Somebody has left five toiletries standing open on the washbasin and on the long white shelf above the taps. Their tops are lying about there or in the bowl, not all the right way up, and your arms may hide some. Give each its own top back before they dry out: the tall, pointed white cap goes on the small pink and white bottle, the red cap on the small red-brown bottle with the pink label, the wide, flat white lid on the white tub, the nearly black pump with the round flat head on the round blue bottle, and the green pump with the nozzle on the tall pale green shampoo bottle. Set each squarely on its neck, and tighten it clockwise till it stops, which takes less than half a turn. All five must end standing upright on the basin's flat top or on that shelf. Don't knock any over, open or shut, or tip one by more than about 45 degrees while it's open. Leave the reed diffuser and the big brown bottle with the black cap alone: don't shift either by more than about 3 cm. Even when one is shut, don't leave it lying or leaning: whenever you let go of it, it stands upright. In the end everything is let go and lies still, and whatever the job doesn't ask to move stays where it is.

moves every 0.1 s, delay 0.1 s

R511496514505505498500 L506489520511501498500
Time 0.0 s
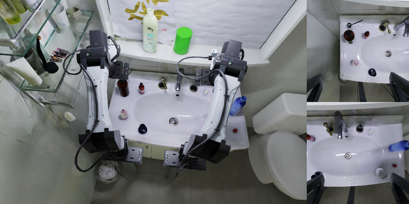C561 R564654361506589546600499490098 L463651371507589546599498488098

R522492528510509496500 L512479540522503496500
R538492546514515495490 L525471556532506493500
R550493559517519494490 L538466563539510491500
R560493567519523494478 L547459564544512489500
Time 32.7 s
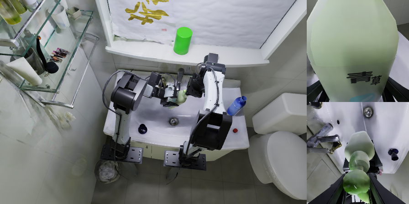C561 R548685369473593526472518406033 L543715374590543492482518403071

R505504496496505498500
R505504496496505498500
R505503493496505499500
R505501490495504499500
R507496490495504499500
R508490490496504499500
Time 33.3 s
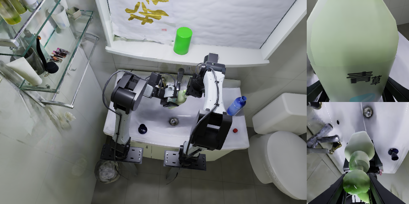C561 R548685369473593525472517406033 L543716373590543491482518403071

R508488491497504498500
R508487493498504498500 L498501503
R508489494499504498500 L497503504
R508491494499504498500 L497505504
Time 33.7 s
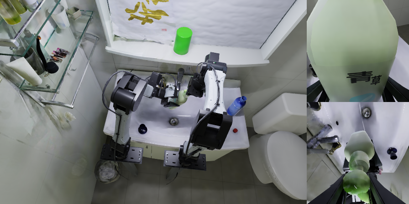C561 R548684368473593524471516406033 L543714372591541490481517403071

R507492495499503498500 L497506505502498502490
R507492495499503498500 L497506505502498502490
R507492495499503498500 L497506505502498502490
R507492495499503498500 L497506504502498502490
R506493495499503498500 L497506505501498502490
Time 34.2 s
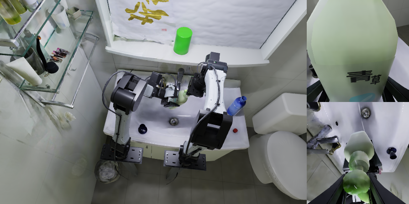C561 R549683368473593523470515406033 L544714372591540489481518404071

R506494496500503498500 L497507504501498503490
R505495497500502498500 L496509504500498504490
R504495498 L496509504500497504490
R503495500 L496509504499497504490
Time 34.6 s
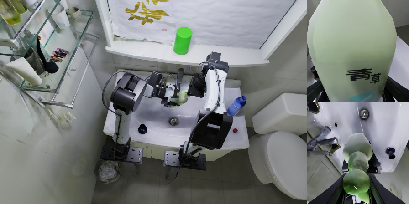C561 R549683367474594522469514406033 L544713373591539489480521404071

R503496500 L495510503498497504490
R502496501 L495510503497497505490
R502496501 L496510502497497505490
R501496501 L496510502497497504490
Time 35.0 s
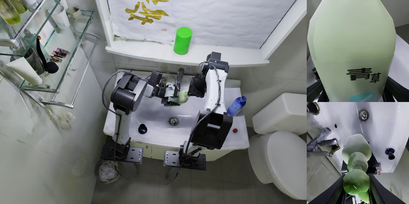C561 R550683367474594522469513406033 L544712373591539489479522405071

R501497501 L496510501496497504490
R501497501 L496510500497497504490
R501497501 L496510500497497504490
R501497501 L496510500497497504490
R501497501 L496510500497497504490
R501497501 L496510500497497504490
R501497501 L496509500497497504490
R501497501 L496509500497497504490
R501497501 L496510500497497504490
R501497501 L496510500497497504490
R500498501501500499516 L496509500497497504490
R500498500501500500516 L496510500497497504490
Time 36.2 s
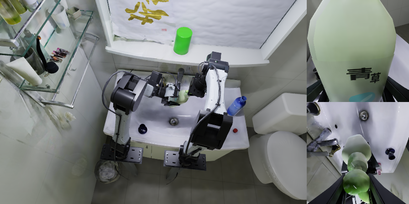C561 R551682366476595522466513407039 L543713374591541491481523405071

R496498497500497501509 L497507497496499502490
R489504499498492504500 L508497484496506496490
R492498503500489503500 L518489475497512492490
R497488505502486501500 L518485475499513491490
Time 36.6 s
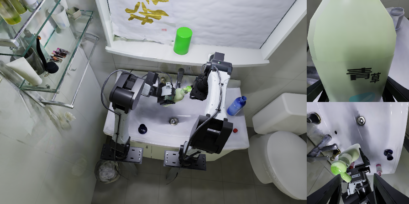C561 R552679361479596520463511408048 L539719378587550500489518402071

R507479517507477495500 L506479483500511490490
R514476526511468490500 L494474492500508490490
R521483542512455484507 L482458504501502489490
R525492553512446479507 L473441515502497489490
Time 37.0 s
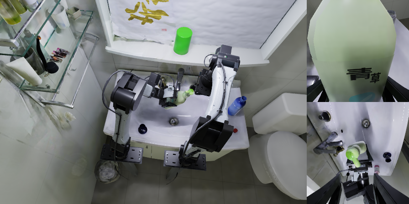C561 R558666364485596526481523404051 L538719375586550496487515402071

R528498563511439474517 L472418522501491489490
R529500567511436471513 L476404523499487489490
R530499569511434468520 L483394523492483488490
R530498570510434466513 L485391524487478487490
